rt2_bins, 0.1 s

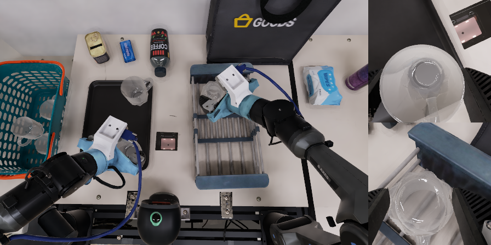R 378 -109 232, 56 46 -69, 64 -77 2, 67. L 205 144 222, 35 -17 -92, -43 -90 0, 75. Camera 108 -28 832, 28 1 -96, 1 -100 -1

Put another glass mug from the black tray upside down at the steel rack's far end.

0 129 128 127 128 128 128 185 128 128 128 128 128 128 163
